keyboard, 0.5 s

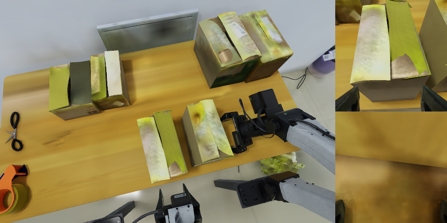R 195 648 141, -63 78 -2, 22 15 -96, 90. L 14 533 -39, -19 49 85, 98 2 21, 62. Camera 709, 0 94 34, 100 0 0

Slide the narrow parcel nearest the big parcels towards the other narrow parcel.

R> d15 r7 w3 L> d6 f11 s14 k3 e1 l1 x1
